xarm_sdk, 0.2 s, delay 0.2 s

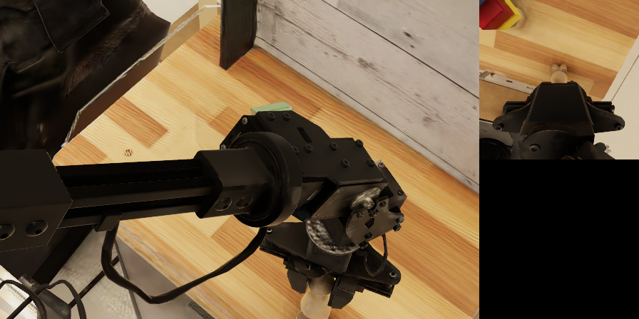R 222 -92 90, 0 1 -100, 29 -96 -1, 19. Camera 15 -179 637, 40 32 -86, 63 -78 0
arm.set_servo_cartesian([221.8, -92.2, 89.6, -179.6, -0.3, 17.1])
arm.set_gripper_position(319)

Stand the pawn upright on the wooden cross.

arm.set_servo_cartesian([221.0, -92.7, 76.4, -179.3, 0.3, 17.4])
arm.set_gripper_position(92)
